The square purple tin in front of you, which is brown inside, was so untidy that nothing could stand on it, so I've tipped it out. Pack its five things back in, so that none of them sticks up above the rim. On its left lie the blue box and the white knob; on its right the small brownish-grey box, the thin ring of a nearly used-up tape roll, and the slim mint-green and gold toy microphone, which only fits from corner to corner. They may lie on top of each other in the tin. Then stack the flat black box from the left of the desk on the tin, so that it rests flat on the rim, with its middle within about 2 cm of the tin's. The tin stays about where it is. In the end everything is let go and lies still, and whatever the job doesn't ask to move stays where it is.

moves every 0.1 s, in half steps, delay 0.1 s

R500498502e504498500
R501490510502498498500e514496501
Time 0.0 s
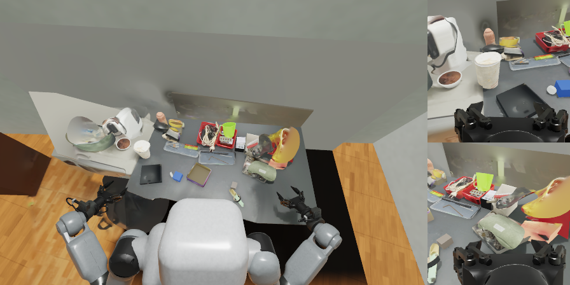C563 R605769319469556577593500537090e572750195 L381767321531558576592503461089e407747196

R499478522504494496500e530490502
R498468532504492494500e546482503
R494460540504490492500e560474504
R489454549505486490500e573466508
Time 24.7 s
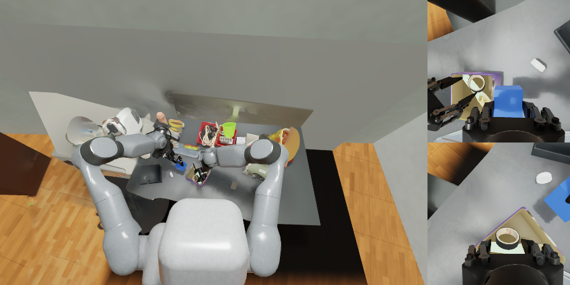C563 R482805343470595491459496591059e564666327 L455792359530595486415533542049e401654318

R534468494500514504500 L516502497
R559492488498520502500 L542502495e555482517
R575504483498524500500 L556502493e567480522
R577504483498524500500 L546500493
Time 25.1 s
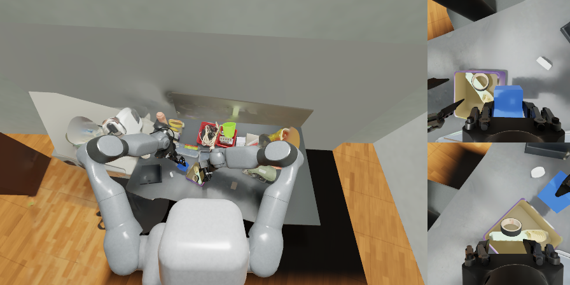C563 R491800342468595495469495595063e576663323 L460792358529595486415533542049e407652319

R575504481496524502500 L538500498500502500490
R573504486498524502500 L542500497
R573504486498524500500 L542502497
R573504484498524500500 L540502498
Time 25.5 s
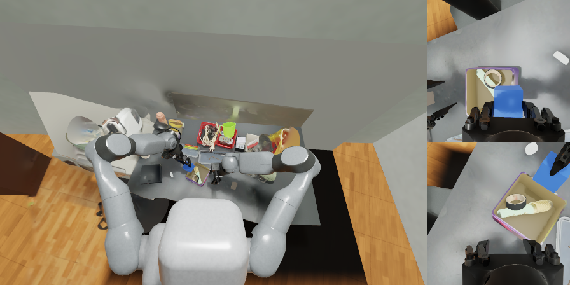C563 R505801339467594499486496599063e590663316 L469792357529594485416533543049e413652322

R553502489498516502500 L532500500
R553502487498516502500e538490470 L530502498
R559502486498520502500e542490463 L534504498
R565504484498520500500 L538502498
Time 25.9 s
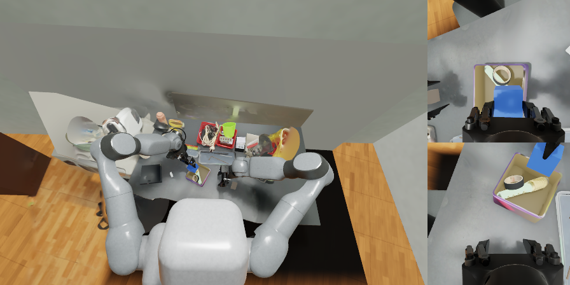C563 R517802337466594503499497600063e600663309 L475792356529594485416533543049e417652323

R557504488498520500500 L536502500
R561504486498522500500 L538502500
R565504486498522502500 L538502500e514510507
R559502486498520502500 L534502500e508514506
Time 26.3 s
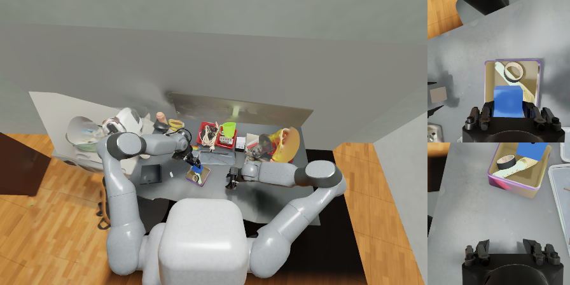C563 R530803335467594507514498599063e609663301 L483792355529595485416533543049e421653324

R544500491500514502500 L528502500
R534500492500512500500 L522502501
R530500494500510500500e513494479 L516504501
R524500495498508502500e509492483 L512504501500502500490e508506504
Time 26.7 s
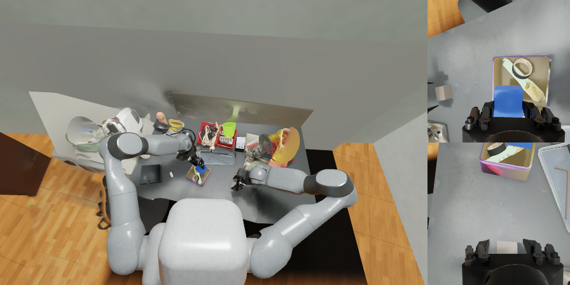C563 R539803333467594510525499597063e615663292 L488792355529594485416533543049e421655325

R520500495500506500500 L510504503e504508504
R518500497500506500500 L510502503
R514500495 L508502504
R510500495500504500500 L506504502
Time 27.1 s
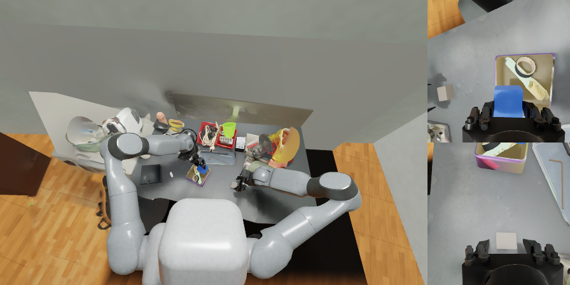C563 R543804332467594511529499596063e617663290 L490792355529594484416533544049e421656325

R508500498 L506504502
R508500496500504500500 L508504502
R510500497 L508504502e504504502
R506500496 L506504500e500504502
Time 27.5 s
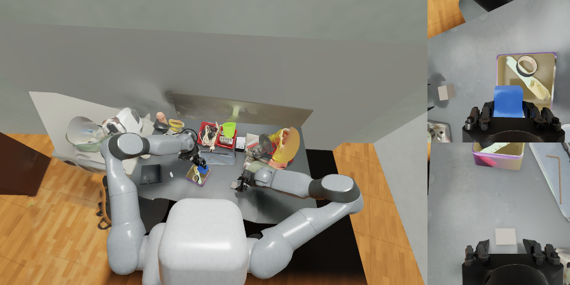C563 R545804332468594512531499595063e618663288 L491792355529594484416533544049e421657326

L504504500
hold
hold
hold
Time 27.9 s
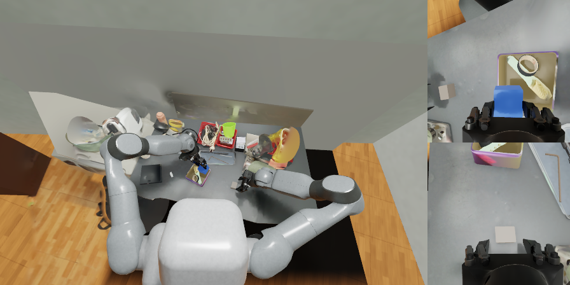C563 R545804332468594512532499595063e619663287 L491792355529594484416533544049e420658326

hold
hold
hold
hold
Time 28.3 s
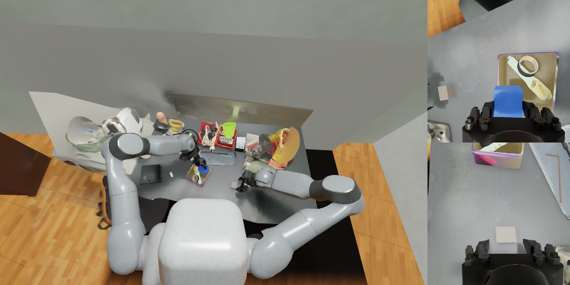C563 R545804332468594512532499595063e619663287 L491793355529594484416533544049e421658326

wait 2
L498518500
L498538500
L500548498
L504546500
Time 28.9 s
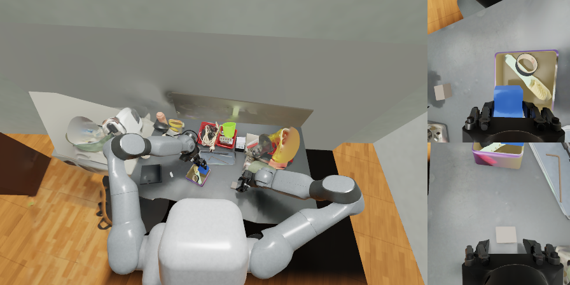C563 R545804332468594512531499595063e618663288 L491798355529594485416533544049e422662327

R494526504 L504542502e494544508
R489552509500496502500 L502540500e490546507
R490552505 L502532498
R492540502 L500526500
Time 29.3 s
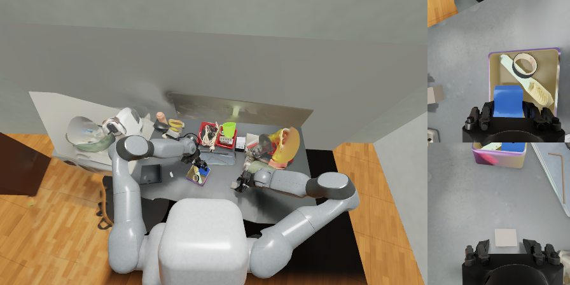C563 R544809333466593512530499595063e617666291 L492805355529594485416533544049e422668328

R492520502498500498460 L500514500500500500514
R496508502498500498460 L502506498500500500507
R500502504500500500460 L502502498500500500505
R500502502500500500460
